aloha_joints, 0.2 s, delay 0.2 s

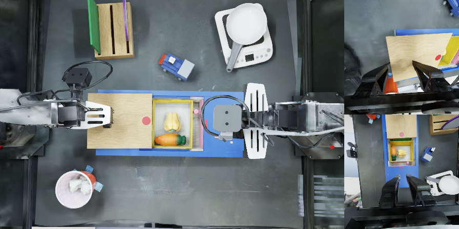R joints -2 -23 27 1 57 0, 2 -131 221, 0 46 -89, 100 -1 -1, 16. L joints 4 -17 42 0 55 -87, 12 193 109, 0 -16 -99, 0 -99 16, 60. Camera -17 -1 848, 6 -1 -100, 0 -100 1
[0.066, -0.292, 0.730, 0.004, 0.965, -1.525, 1.00, -0.034, -0.397, 0.476, 0.021, 0.995, -0.006, 0.27]

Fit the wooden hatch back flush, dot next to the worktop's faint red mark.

[0.045, -0.184, 0.607, 0.009, 1.063, -1.532, 1.00, -0.032, -0.383, 0.475, 0.011, 0.987, 0.004, 0.28]
